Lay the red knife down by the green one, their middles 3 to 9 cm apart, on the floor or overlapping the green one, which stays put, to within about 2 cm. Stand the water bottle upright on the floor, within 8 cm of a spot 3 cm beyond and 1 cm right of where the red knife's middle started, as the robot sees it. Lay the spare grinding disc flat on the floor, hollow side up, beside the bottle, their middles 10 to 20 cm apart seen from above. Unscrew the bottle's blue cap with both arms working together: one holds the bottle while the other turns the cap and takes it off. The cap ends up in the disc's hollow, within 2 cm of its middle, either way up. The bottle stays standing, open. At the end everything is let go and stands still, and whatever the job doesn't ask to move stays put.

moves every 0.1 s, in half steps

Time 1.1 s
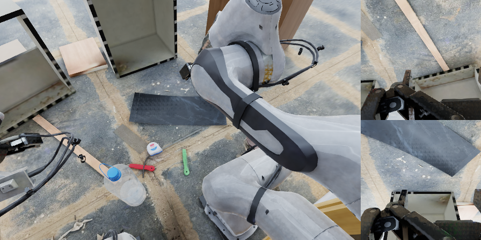C556 R512616374476588542413500450088e572573236 L393618303476588540412498452088e476573178

R492514495498496499460
R483528489498492496460
R463562477494480491462
R449584468493474489473
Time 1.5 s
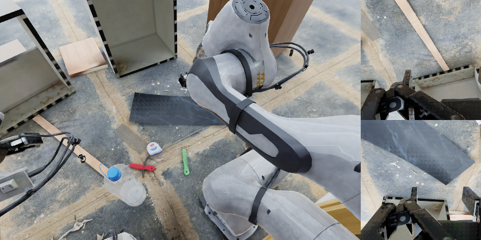C556 R507624370477590536419502442059e574572238 L393618303476588540412498452088e476573178

R440600460491470487483
R440600460493470489493
R442600457491470487500
R443600455491470487500
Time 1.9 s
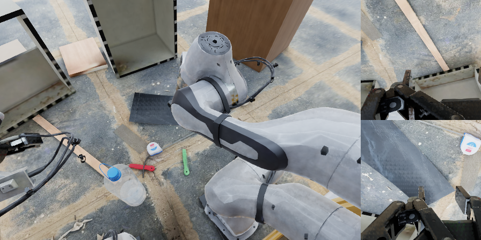C556 R496646361479594525434505425047e576566247 L393618303476588540412498452088e476573178

R444600451491470487500
R445598452491468487500
R447600448491468487500
R447600448491470487500
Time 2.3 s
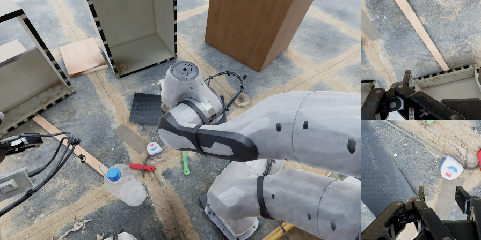C556 R485666350484598515454506411047e571556262 L393618303476588540412498452088e476573178

R448600444491470487500
R451598443491470487500
R452594444491472487500
R455592444491472487500
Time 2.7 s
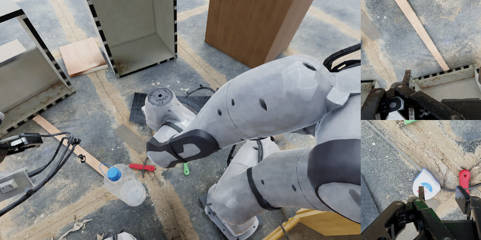C556 R476687337492600506475503403047e554548281 L393618303476588540412498452088e476573178

R461578452492476490500
R468564461493482493500
R480538476496488495500
R486524482498492496500
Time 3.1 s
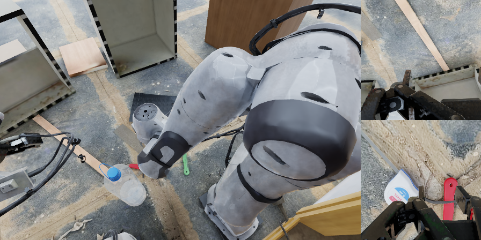C556 R471698330497600501487500401047e538546292 L393618303476588540412498452088e476573178

R493508493
R497502498
hold
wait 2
R494514491
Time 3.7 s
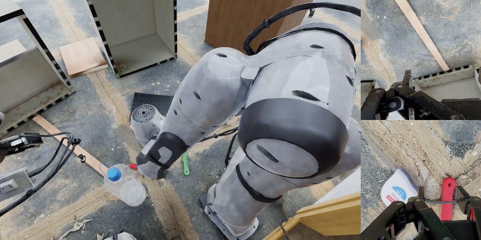C556 R470699329497600501488500401047e535547293 L393618303476588540412498452088e476573178

R487528483
R478550472503500499500
R472560469504500498500
R481554478
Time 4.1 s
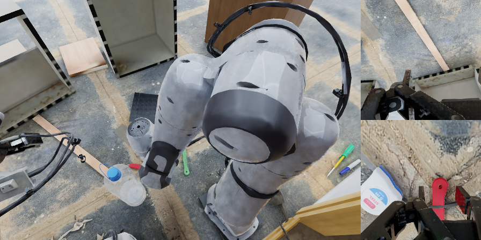C556 R466709323498600502488502401047e525549298 L393618303476588540412498452088e476573178

R490544494
R498528503
R500524500
R500512500500500500460
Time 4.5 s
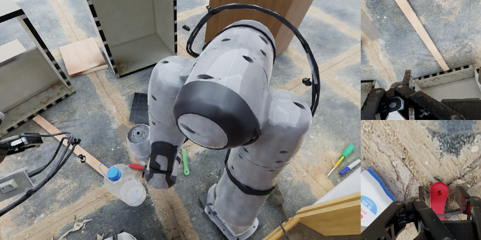C556 R466715323498600502488502401045e517552303 L393618303476588540412498452088e476573178

R501506503500500500460
R501500503500500500460
R501502503500500500469
R502496501501500498476
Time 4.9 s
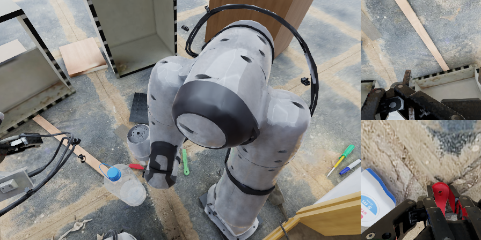C556 R465715323498600502488502401025e517552304 L393618303476588540412498452088e476573178

R502498501500500500476
R500496500500500500476
hold
hold
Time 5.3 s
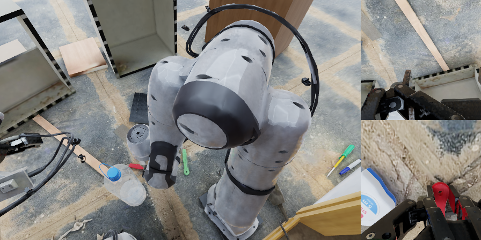C556 R465714323498600502488502401025e517552303 L393618303476588540412498452088e476573178

hold
R518496502500494500490
R531494503500490500490
R542494512500480500490
R540496518500470500490
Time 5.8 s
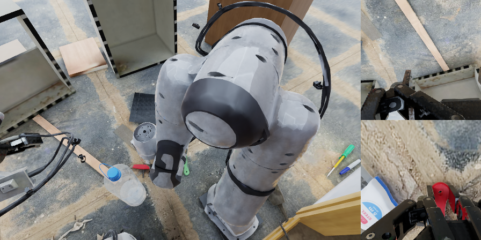C556 R472713324499600502500502400025e521551303 L393618303476588540412498452088e476573178

R544498528500464500490
R548498532500464500490
R555498544498462499490
R558498555498458496490
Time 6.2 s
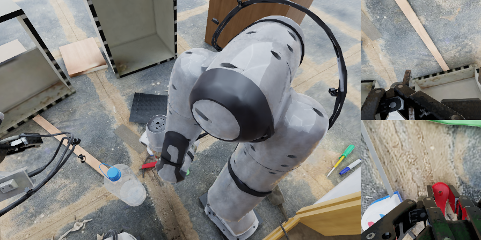C556 R482713332499600501528501404025e525550304 L393618303476588540412498452088e476573178

R544496546499454497490
R528492531498452499490
R511490512500450500490
R510486511498446499490
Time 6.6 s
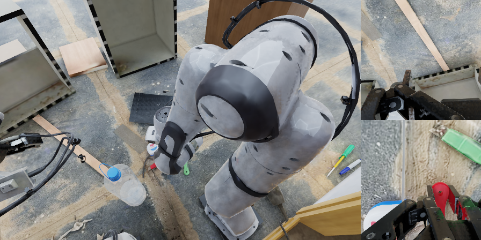C556 R487712338500600500561500420025e528549303 L393618303476588540412498452088e476573178

R510488511500444500490
R508490510500446500490
R506494509500446500490
R508494510500446500490
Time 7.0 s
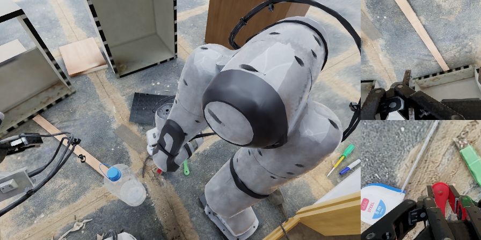C556 R489710340500600500588500452025e530548301 L393618303476588540412498452088e476573178

R509496513500446500490
R507500511500446500490
R506504509498448499490
R505506510500450500490
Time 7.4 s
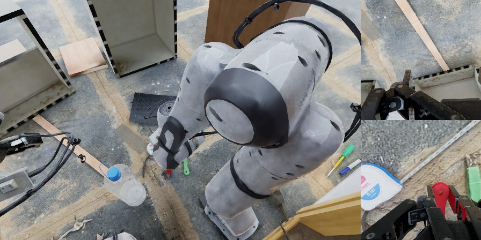C556 R490710341500600500599500490025e530548301 L393618303476588540412498452088e476573178

R504506509500462500490
R503506507500472500490
R502508504500480500490
R500510504500488500490
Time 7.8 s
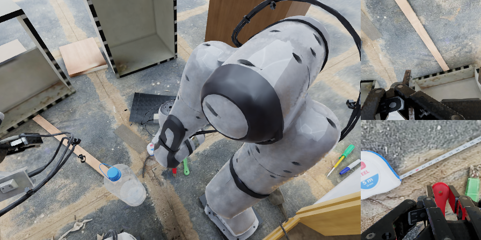C556 R491711342500600500600500509025e530549303 L393618303476588540412498452088e476573178

R498516503
R499518502
R499514502500500500516
R501506503500500500516
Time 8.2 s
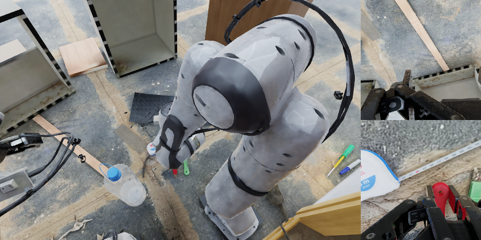C556 R491713342500600500599500510029e527550307 L393618303476588540412498452088e476573178

R498500503500500500516
R501502503500500500507
R500502500
hold
R500482500 L506504499496496491500
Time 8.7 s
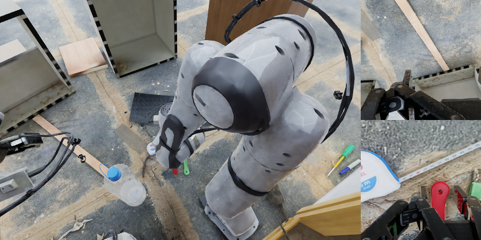C556 R491713343500600500599500510041e529549305 L393618303476589540413498451088e476573179

R502464501 L510508495493494484500
R524436522500520500540 L519512493486490470500
R544424542500538500540 L524516492482484461500
R571444568498552499539 L530518490479482454500
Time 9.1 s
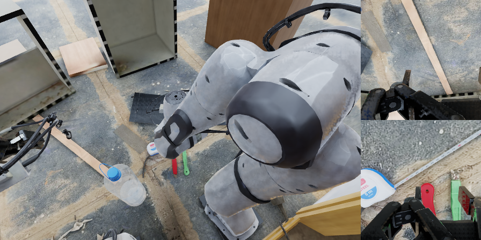C556 R497701349499600501600501491059e538546293 L397622301494596529419512442088e472566184

R582470577498562499529 L530518490478482453500
R586486585498566499520 L534518488479482451500
R582482584500566500510 L531516489479482451500
R578480582501566498500 L530518490479482451500
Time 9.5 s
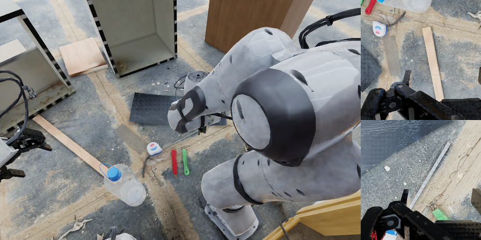C556 R514696366499600501583501444084e542546292 L404626298525596515436528429088e463556195

R581484581499566497500 L531518489479482451500
R582492584498566499500 L531518491479482451500
R582494587498566499500 L531516491480480452500
R582498584498566499500 L530516490480480452500
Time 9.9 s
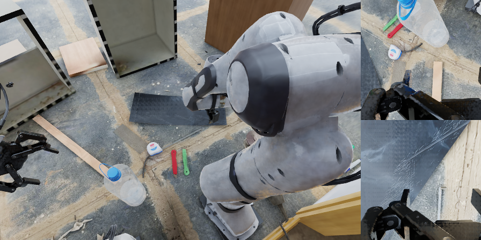C556 R531694383499600500545501411084e543547301 L411631295556583507459535416088e454550207

R583500583498564499500 L530518490479482451500
R581504586500566500500 L530518490479482451500
R581506586498566499500 L527518491479482451500
R581510586498566499500 L528516489480480452500
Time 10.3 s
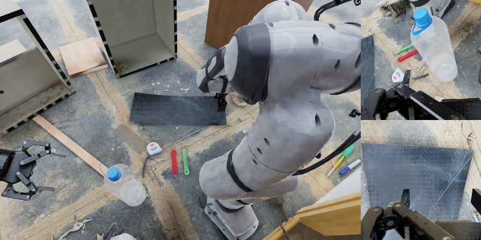C556 R548694400500600500497500400084e545550314 L417635293581559505483531406088e445547220

R582510587498566499500 L528516489479480451500
R583512585500566500500 L529518492479480451500
R582514584498566499500 L529518492480482452500
R580514583498564499500 L526518493480480452500
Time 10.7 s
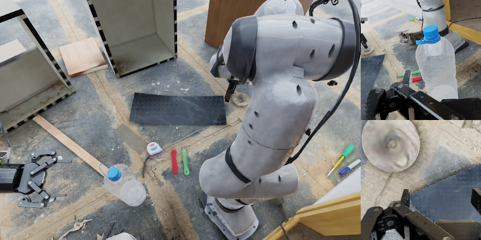C556 R565696417500600500450500413084e547556328 L424638291595528511506518402088e436547233

R578514582498564499500 L527516491480480452500
R567514570500554500500 L521514492484484462500
R557512559498544499500 L517512496489490472500
R535508538498530499500 L511506497493492481500
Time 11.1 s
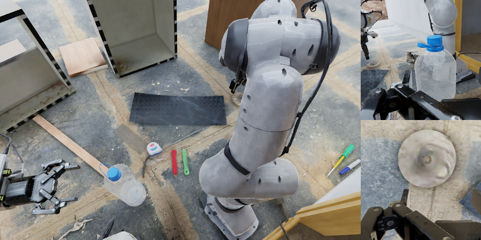C556 R578698430500600500422500438084e549563339 L428641289598505519519504402088e429549243

R524506527498518499500 L509506496492492483500
R511504509500508500500 L504504498496496491500
R508502503
hold
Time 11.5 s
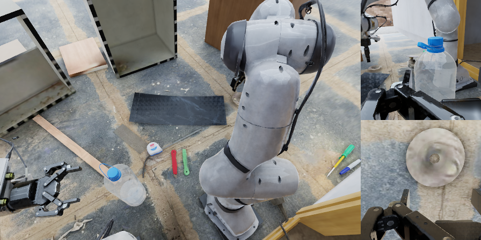C556 R580699432500600500418500442084e549565341 L429642289598500522522501402088e427549246

hold
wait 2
L517500503
L533500507
L564502514
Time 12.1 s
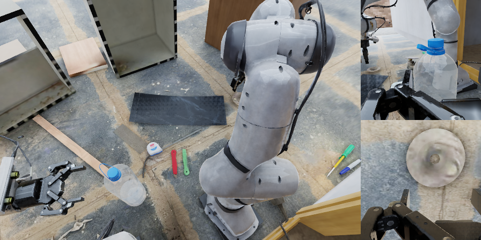C556 R580699432500600500419500442084e549565341 L433642290598500521521500402088e429549244

L583504519
L586504521
L577504520
L559508516
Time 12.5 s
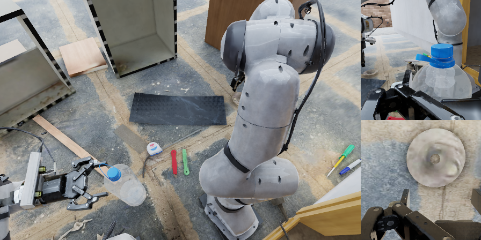C556 R581699432500600500419500442084e549565341 L449642293598500521521500402088e435547236

L549514512
L526526507
L510532504
L499532502
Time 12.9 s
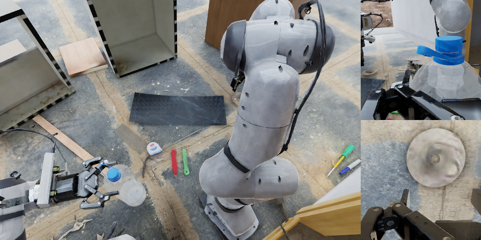C556 R581699432500600500418500442084e549565341 L454646295598499522522500402088e435547238

L501532498
L499528497
L499520497
L501514498
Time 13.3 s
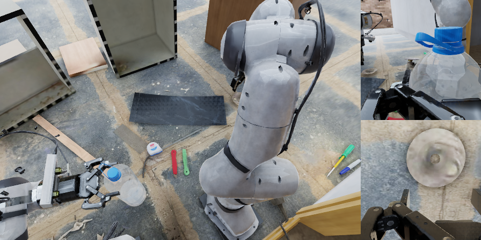C556 R581699432500600500418500442084e549565341 L454649295598499522522500402088e433547242

L502510497
L502508497
L502506497
L499506497
L499506497
L500504496
L502504497
L502504497
L501504498
L501504498
L501504498
L501504498
L501504498
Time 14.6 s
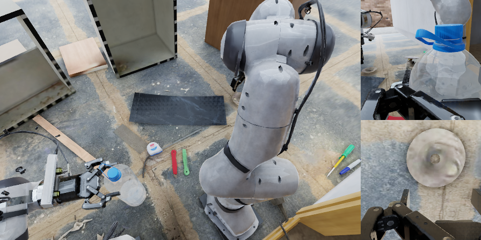C556 R581699432500600500418500442084e549565341 L454649295598500522522500402088e433547242

L499504497499500502460
L499502497499500502460
L501480498500500500460
L501460498500500500460
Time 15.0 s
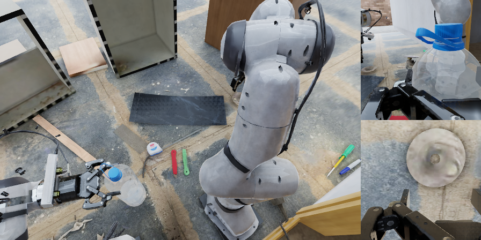C556 R581699432500600500418500442084e549565341 L454649295598501521521500402083e434547240

L487434536499490497460
L470420574500482496460
L458448613502474497490
L454478629502472497490
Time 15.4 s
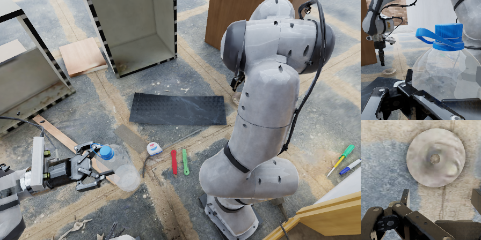C556 R581699432500600500418500442084e549565341 L448638311594501535535501406083e438546234

L452496637500468496490
L451492635501470494490
L461508603503478495490
L473532573502484497490
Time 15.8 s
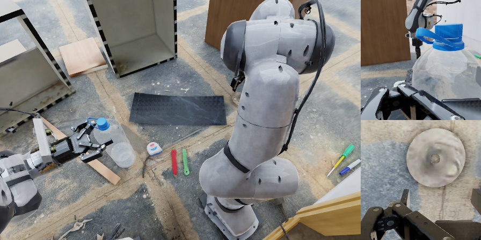C556 R581699432500600500418500442084e549565341 L439642334586500552552500414083e434548246

L488544530502494497490
L492528514
L497510501
L496506502
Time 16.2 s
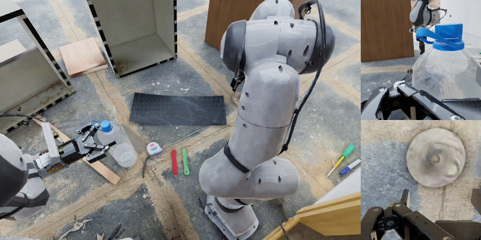C556 R581699432500600500418500442084e549565341 L439650337585499553553500415083e430551256

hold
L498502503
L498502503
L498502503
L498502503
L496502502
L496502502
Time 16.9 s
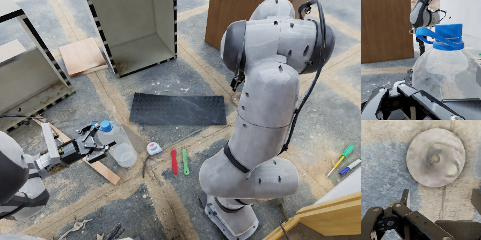C556 R581699432500600500418500442084e549565341 L439650337585498553553500415083e430551257

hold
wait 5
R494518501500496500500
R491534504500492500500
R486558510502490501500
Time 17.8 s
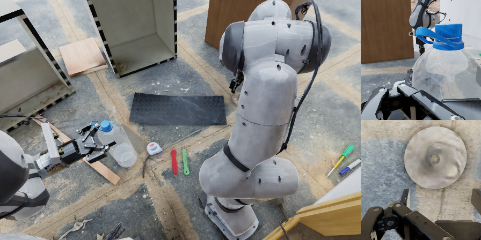C556 R579704433501600499421500439084e549567344 L439650337585498553553500415083e430551257

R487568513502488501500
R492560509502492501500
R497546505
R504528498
